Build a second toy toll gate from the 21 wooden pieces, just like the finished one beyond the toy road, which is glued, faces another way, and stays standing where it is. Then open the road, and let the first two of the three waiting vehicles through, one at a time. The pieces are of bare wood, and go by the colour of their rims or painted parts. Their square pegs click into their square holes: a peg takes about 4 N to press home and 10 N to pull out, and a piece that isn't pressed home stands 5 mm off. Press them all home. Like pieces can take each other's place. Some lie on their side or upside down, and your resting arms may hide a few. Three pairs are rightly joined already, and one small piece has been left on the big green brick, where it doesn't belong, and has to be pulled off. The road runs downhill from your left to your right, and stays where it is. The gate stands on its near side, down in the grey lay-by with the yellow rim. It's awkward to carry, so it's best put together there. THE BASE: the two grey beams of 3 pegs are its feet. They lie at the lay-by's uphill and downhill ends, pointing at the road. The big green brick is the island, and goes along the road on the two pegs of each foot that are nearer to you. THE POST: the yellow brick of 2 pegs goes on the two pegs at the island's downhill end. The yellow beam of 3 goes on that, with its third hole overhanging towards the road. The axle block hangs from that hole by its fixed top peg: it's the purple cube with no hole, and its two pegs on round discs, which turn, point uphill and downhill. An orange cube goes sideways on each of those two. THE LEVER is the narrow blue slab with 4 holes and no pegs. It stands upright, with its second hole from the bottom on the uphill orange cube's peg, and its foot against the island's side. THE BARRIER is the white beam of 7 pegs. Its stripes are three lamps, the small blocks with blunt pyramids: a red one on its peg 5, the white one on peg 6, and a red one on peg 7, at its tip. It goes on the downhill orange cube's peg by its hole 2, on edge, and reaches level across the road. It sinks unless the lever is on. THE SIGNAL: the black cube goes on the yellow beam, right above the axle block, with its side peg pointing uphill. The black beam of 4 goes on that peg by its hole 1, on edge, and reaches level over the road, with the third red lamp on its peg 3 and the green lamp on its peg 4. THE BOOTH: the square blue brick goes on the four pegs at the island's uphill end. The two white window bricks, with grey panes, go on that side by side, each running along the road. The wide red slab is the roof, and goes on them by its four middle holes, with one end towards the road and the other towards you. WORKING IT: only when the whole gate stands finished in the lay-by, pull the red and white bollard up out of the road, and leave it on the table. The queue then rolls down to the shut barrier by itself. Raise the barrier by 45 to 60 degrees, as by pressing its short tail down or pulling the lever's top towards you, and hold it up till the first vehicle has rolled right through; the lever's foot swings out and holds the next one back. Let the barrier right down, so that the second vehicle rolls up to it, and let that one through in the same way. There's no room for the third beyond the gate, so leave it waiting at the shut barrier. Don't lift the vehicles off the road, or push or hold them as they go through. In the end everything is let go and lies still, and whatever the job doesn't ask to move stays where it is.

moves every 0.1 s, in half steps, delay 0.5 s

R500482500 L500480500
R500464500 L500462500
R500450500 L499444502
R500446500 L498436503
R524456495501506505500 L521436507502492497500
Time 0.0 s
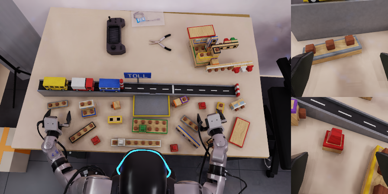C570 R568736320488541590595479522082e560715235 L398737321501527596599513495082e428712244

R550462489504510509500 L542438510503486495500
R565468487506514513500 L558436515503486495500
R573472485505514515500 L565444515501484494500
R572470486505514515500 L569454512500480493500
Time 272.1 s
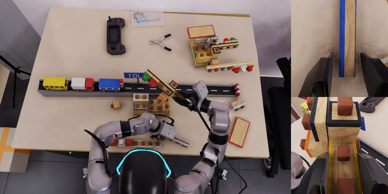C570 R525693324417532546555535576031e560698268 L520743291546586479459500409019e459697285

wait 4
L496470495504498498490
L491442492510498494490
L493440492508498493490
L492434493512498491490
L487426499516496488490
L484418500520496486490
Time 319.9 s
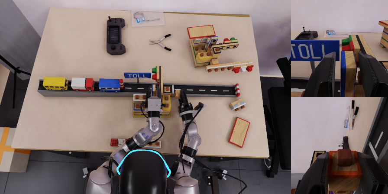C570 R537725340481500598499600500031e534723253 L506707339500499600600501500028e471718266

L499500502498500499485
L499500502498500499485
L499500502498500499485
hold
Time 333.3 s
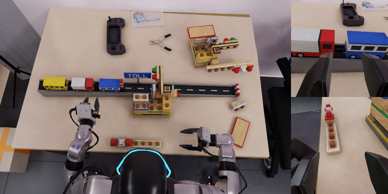C570 R533724285405530505508509599055e570703237 L442710327504526597600500496036e429714244

R433518508e491514516
R455514506e496508511
R468518507
R476522509
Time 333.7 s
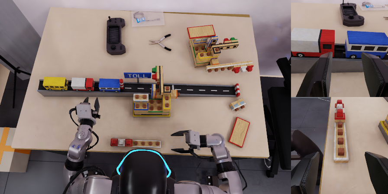C570 R521723282406535500500502600055e571701237 L442710327504526597600500496036e429714244

R478522510
R483520509
R489518512502506497500
R493514512502506497500
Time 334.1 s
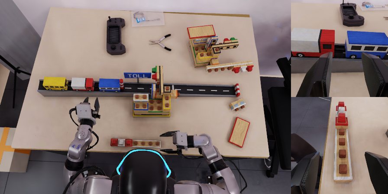C570 R511727282406534500500501600055e570704239 L442710327504526597600500496036e429714244

R495510513
R496510511
R495510513
R495510513
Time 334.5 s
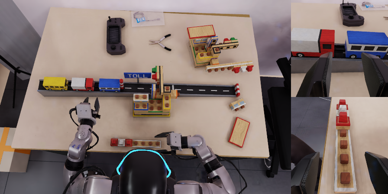C570 R506731281406535499500501600055e568707240 L442710327504526597600500496036e429714244

R500504512
R505500512
R507498511
R507498511
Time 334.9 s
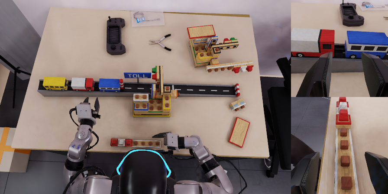C570 R504733281406535500500501600055e567708240 L442710327504526597600500496036e429714244

R507498511
R507498511
R507498511
R505498507
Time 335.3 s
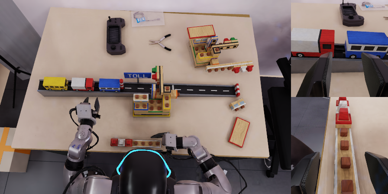C570 R503734282406535500500501600055e566709240 L442710327504526597600500496036e429714244

R502500504
hold
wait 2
R488512500
R479524500
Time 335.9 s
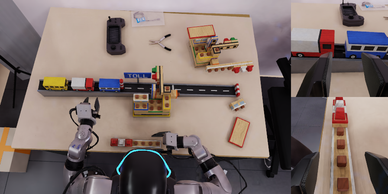C570 R504733283407536502502500600055e566709240 L442710327504526597600500496036e429714244

R475528499
R480522498
R485518498
R485514498
R484512500
R485512498
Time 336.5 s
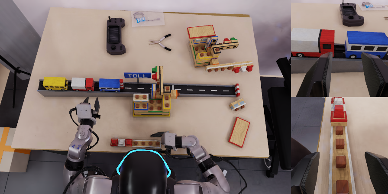C570 R501736283407536503503500600055e564711241 L442710327504526597600500496036e429714244

R488508497
R488508497
R487508499
R489506498
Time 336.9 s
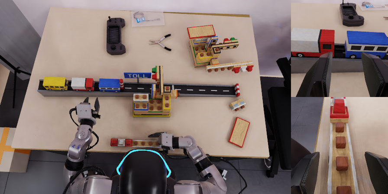C570 R499739283407536503503500600055e562713241 L442710327504526597600500496036e429714244

R492502498
R495498497501498503460
R495498497501498503460
R495498497501498503460
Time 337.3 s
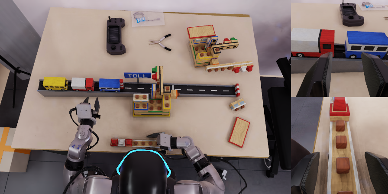C570 R498741283407536503503500600055e561714242 L442710327504526597600500496036e429714244

R495498497499498502469
R495498497499498502469
R497498498499498502469
hold
